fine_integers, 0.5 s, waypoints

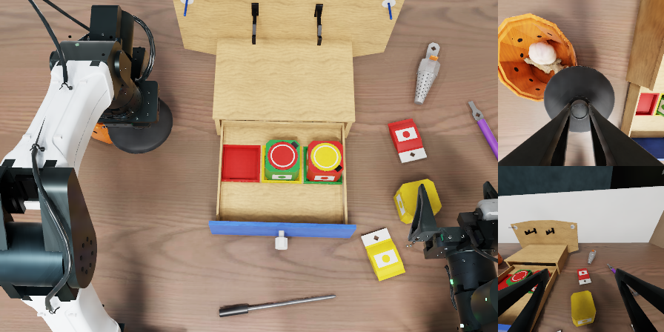R 242 -245 193, 100 5 -7, 5 -100 -2, 91. L 401 240 112, 18 0 -98, 0 -100 0, 25. Camera 11 34 915, 35 2 -94, 1 -100 -2
24193,-24518,19329,-22651,-261,-21044,9100,40079,23994,11200,31251,-39,2856,2488

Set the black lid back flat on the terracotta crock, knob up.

24192,-24516,19356,-22633,-241,-21044,9100,45452,30196,11994,31327,1876,3301,0
